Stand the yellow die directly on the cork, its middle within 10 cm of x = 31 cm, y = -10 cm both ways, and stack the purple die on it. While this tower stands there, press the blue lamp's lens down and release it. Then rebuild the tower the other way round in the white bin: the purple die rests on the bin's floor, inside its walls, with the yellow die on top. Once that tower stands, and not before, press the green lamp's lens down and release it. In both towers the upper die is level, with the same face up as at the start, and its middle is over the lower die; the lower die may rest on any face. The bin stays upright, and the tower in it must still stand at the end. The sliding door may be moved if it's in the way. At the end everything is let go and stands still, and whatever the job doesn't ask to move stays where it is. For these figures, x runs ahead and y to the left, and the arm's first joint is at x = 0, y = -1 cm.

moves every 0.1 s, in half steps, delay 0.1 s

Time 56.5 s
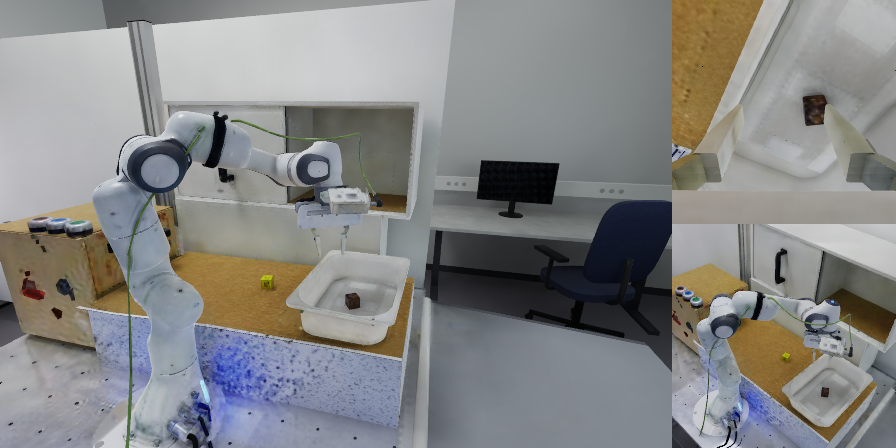C517 R497601508503599487598499518068e402521443

R300540560499536502500
R303550554499536502500
R314558550500536500500
R324564551501534498500
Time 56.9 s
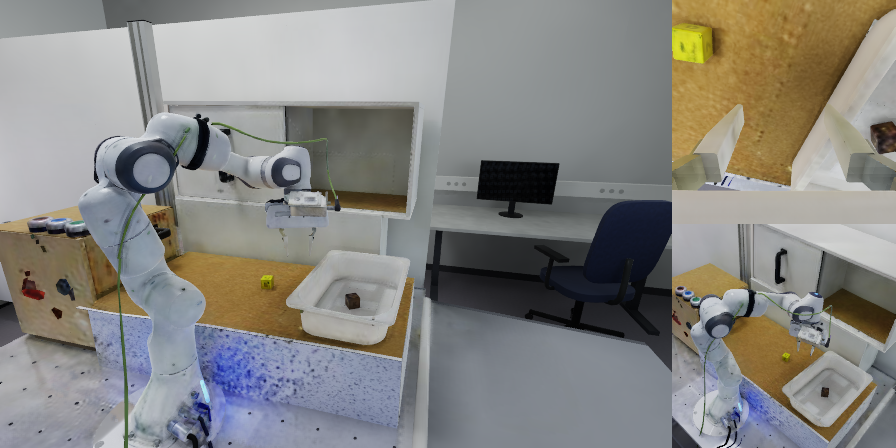C517 R470607520500599486600501503068e395521439

R356562539501530498500
R385556530501526498500
R425546514501520498500
R454536503503514499500
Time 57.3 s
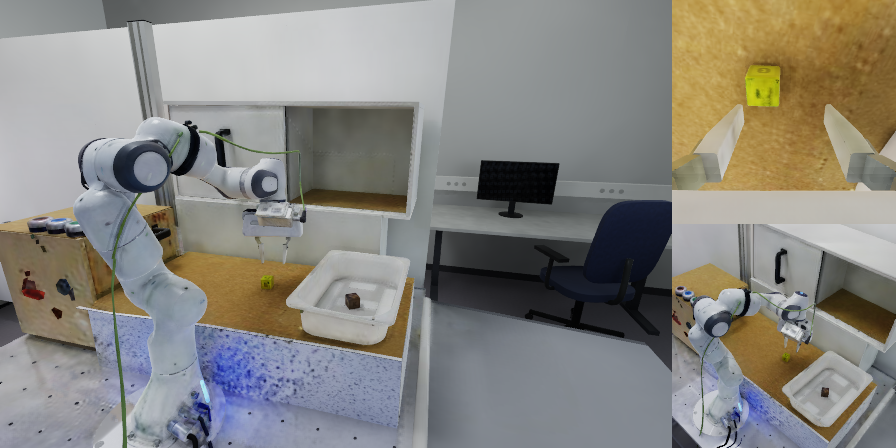C517 R450617527499599485600500491068e392521437

R475522497503510499500
R484512497502508501500
R486502498502506501500
R487498500502506501500
